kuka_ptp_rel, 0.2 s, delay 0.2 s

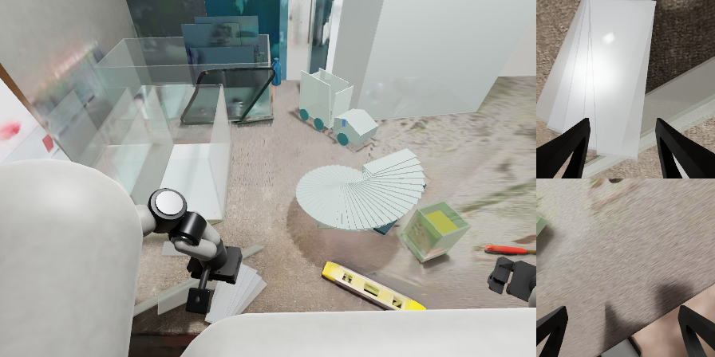R joints 37 16 57 -141 58 89 20, 270 -439 98, 35 -23 -91, -54 -84 0, 89. L joints -19 62 -47 -118 -73 -54 -52, 333 174 45, -3 -6 -100, 18 98 -6, 53. Torso joints 703. Base. Camera 65 58 650, 70 1 -71, -1 -100 -2

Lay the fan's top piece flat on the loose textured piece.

L: PTP_REL {A1 0.06, A2 -0.32, A3 0.00, A4 0.00, A5 -0.62, A6 -0.07, A7 0.38}
L: GRIP(54.9)
